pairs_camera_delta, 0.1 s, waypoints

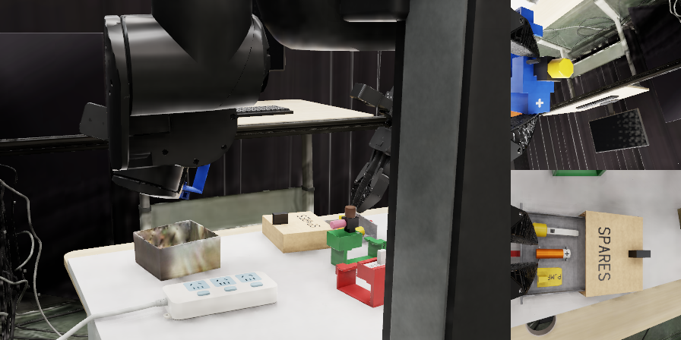R 205 71 1263, -48 88 5, -29 -21 93, 19. L -121 -45 1088, -2 -4 100, 28 -96 -3, 60. Camera 400, 0 -98 -21

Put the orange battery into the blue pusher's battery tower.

R: position x=+0 y=+0 z=-1 rotation rx=+0.0 ry=-0.1 rz=-0.2 grip=+1 | L: position x=+10 y=-11 z=+3 rotation rx=+4.6 ry=-0.7 rz=-15.3 grip=-41
